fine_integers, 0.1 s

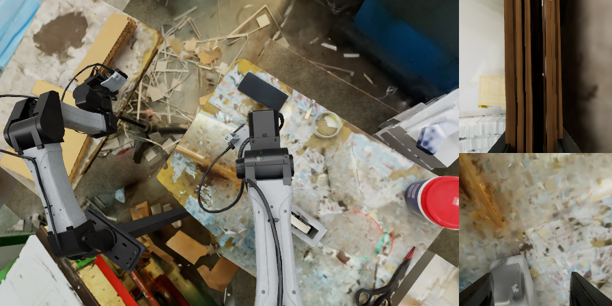R 392 10 180, 4 12 -99, 95 -31 -1, 55. L 394 690 42, 60 76 -25, -1 -30 -95, 26. Camera 361 -26 807, 2 19 -98, 51 -85 -15
39236,1050,17967,-24783,-17912,-1556,5477,39416,68991,4164,-18036,4565,-5946,2578

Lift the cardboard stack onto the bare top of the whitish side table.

39238,1056,17974,-24777,-17911,-1577,5550,38313,69860,3939,-17718,3656,-5654,0
